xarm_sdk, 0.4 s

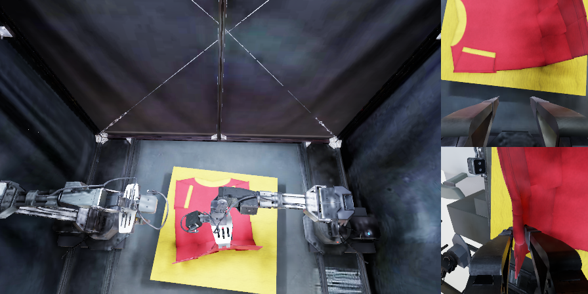R -81 -19 232, -46 -2 -88, 88 7 -47, 11. L 3 240 252, 1 -42 -91, -100 -2 0, 40. Camera -170 5 1137, 44 -1 -90, 2 -100 2
right.set_servo_cartesian([-81.1, -19.4, 231.6, -152.3, -0.5, 94.0])
right.set_gripper_position(154)
left.set_servo_cartesian([2.9, 240.4, 251.9, -180.0, -24.7, -89.1])
left.set_gripper_position(535)

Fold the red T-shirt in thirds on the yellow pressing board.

right.set_servo_cartesian([12.4, -5.5, 206.9, -135.0, -0.5, 92.1])
right.set_gripper_position(0)
left.set_servo_cartesian([2.9, 240.4, 251.8, -180.0, -24.7, -89.1])
left.set_gripper_position(539)
